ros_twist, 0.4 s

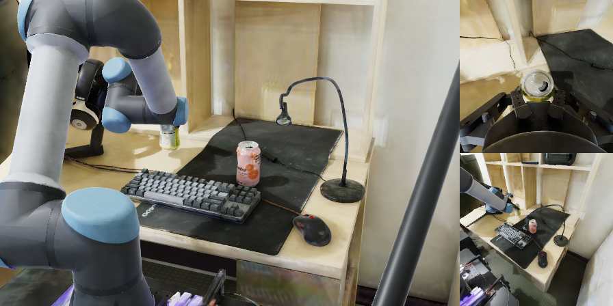R 739 261 115, 68 -16 -72, -24 -97 -1, 59. Camera -620 -460 660, 86 33 -39, 36 -93 0

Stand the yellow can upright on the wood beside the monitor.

twist: {linear: {x: 0.002, y: -0.003, z: -0.001}, angular: {x: -0.01, y: 0.00, z: 0.00}}
gripper: {position: 0.019}
